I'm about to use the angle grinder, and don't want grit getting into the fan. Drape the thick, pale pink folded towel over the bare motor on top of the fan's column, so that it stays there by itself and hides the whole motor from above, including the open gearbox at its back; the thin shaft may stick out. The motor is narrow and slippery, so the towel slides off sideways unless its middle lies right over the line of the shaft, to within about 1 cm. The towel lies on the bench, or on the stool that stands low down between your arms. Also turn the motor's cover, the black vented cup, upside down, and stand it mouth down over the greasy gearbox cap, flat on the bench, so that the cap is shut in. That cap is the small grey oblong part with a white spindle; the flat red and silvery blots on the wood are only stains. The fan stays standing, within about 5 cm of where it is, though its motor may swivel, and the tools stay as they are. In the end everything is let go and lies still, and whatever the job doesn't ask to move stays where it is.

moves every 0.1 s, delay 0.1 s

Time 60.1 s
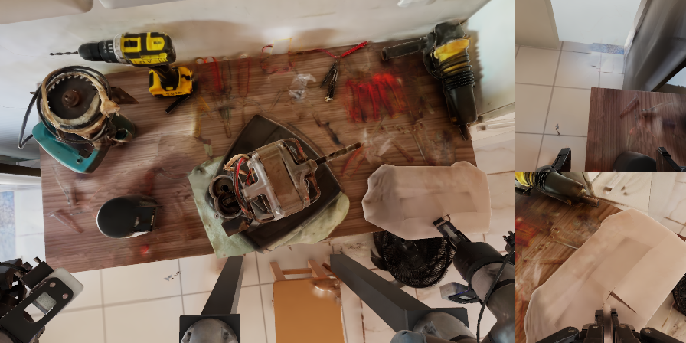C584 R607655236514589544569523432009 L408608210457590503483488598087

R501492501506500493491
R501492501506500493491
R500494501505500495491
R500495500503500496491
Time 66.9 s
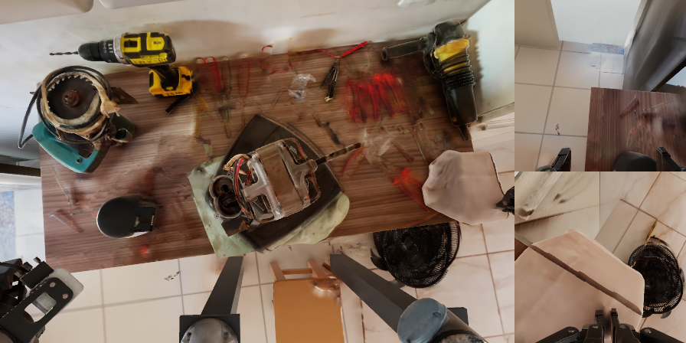C584 R656666246512599509561499421009 L408608210457590503483488598087

R513528506492501511491
R510522504494501509491
R507517503495500506491
R505511502497500504491
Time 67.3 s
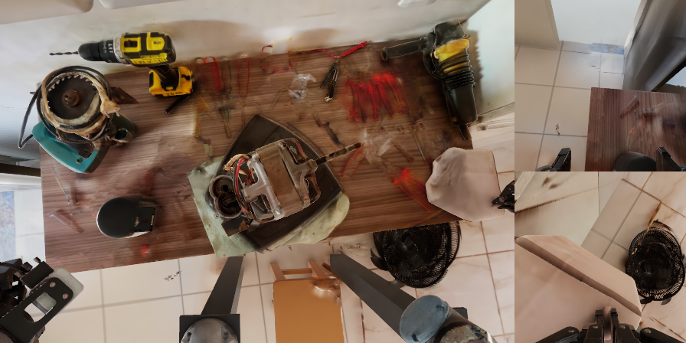C584 R659673248503600502561500421009 L408608210457590503483488598087

R503507502498500503491
R502504501
R501502501
hold
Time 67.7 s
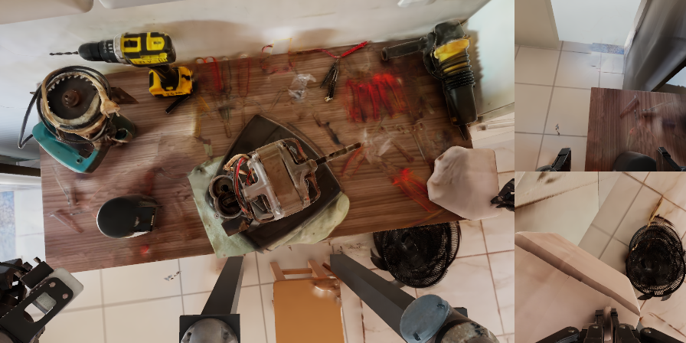C584 R660675248500600500561500421009 L408608210457590503483488598087

hold
hold
hold
hold
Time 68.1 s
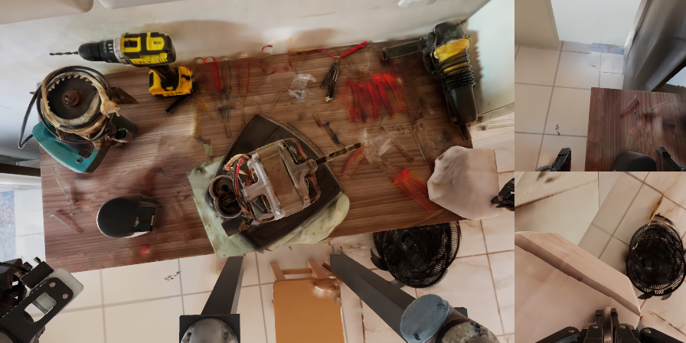C584 R660675248500600500561500421009 L408608210457590503483488598087

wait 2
R500498500503500501491
R500495501505499503491
R499489502514499509491
R498483503521498514491
R497476505529497521491
